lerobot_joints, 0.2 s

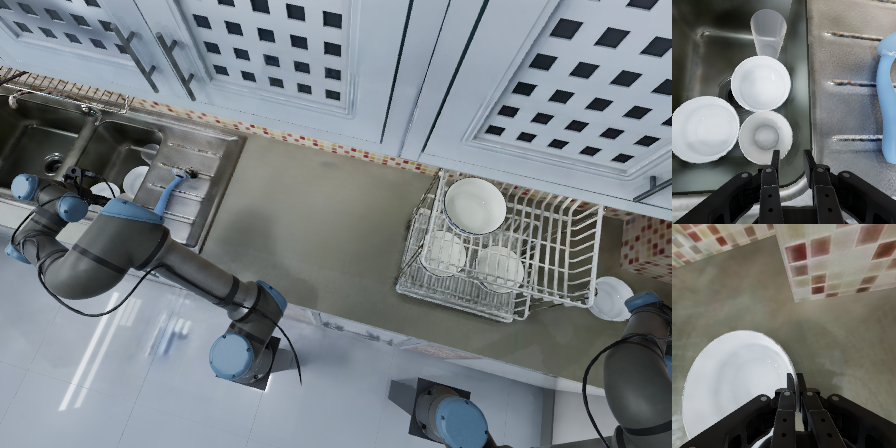R joints -137 -126 -91 -43 116 -38, 466 -831 63, 44 17 -88, -8 -97 -22, 6. L joints -13 -133 -78 -63 71 76, 370 950 35, 32 -14 -94, 1 -99 15, 30. Camera 62 36 1261, 33 9 -94, 26 -97 0
{"right_j1.pos": -137.1, "right_j2.pos": -126.3, "right_j3.pos": -91.2, "right_j4.pos": -43.1, "right_j5.pos": 115.7, "right_j6.pos": -38.0, "right_grip.pos": 7, "left_j1.pos": -12.7, "left_j2.pos": -132.8, "left_j3.pos": -77.6, "left_j4.pos": -63.2, "left_j5.pos": 71.4, "left_j6.pos": 75.9, "left_grip.pos": 34}

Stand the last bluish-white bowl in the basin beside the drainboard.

{"right_j1.pos": -137.1, "right_j2.pos": -123.8, "right_j3.pos": -89.8, "right_j4.pos": -46.8, "right_j5.pos": 115.7, "right_j6.pos": -38.1, "right_grip.pos": 0, "left_j1.pos": -12.7, "left_j2.pos": -132.8, "left_j3.pos": -77.6, "left_j4.pos": -63.2, "left_j5.pos": 71.4, "left_j6.pos": 75.9, "left_grip.pos": 35}
